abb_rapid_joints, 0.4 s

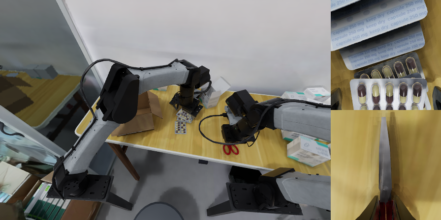R joints 22 69 33 -42 2 17, 194 -238 28, 20 4 -98, 9 -100 -2, 15. L joints -49 143 127 -69 -2 -15, 333 -69 26, 8 -5 -100, -55 -83 0, 92. Camera -86 -9 531, 65 6 -76, 6 -100 -3
T_ROB_R: MoveAbsJ [22.3,68.9,32.9,-42.4,2.5,17.1], vmax, fine, tool0;
T_ROB_R: g_MoveTo 15.2;
T_ROB_L: MoveAbsJ [-49.2,142.6,127.1,-69.2,-1.7,-15.4], vmax, fine, tool0;
T_ROB_L: g_MoveTo 91.5;

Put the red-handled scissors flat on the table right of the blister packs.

T_ROB_R: MoveAbsJ [22.6,69.5,30.0,-37.7,4.0,17.6], vmax, fine, tool0;
T_ROB_R: g_MoveTo 10.7;
T_ROB_L: MoveAbsJ [-49.2,142.6,127.1,-69.2,-1.7,-15.3], vmax, fine, tool0;
T_ROB_L: g_MoveTo 78.1;
